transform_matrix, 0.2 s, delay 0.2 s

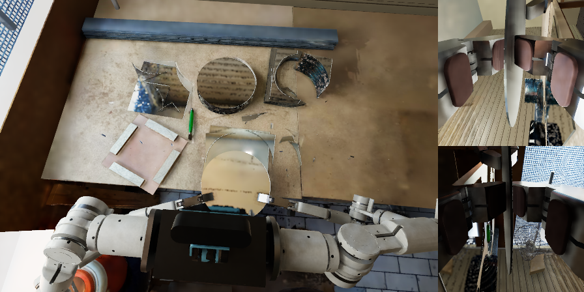R 174 -180 81, 16 99 7, -6 -6 100, 16. L 163 17 74, 29 -93 23, 15 -19 -97, 15. Camera 68 -9 1088, 31 2 -95, 8 -100 1
right matrix: -0.986 -0.058 0.158 0.174 0.161 -0.059 0.985 -0.180 -0.048 0.997 0.068 0.081; gripper: 0.016
left matrix: -0.943 0.155 0.294 0.163 -0.321 -0.186 -0.929 0.017 -0.089 -0.970 0.225 0.074; gripper: 0.015

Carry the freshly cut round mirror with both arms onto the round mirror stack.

right matrix: -0.991 -0.071 0.117 0.184 0.124 -0.100 0.987 -0.151 -0.058 0.992 0.108 0.111
left matrix: -0.928 0.173 0.331 0.164 -0.364 -0.218 -0.906 0.044 -0.084 -0.960 0.265 0.101
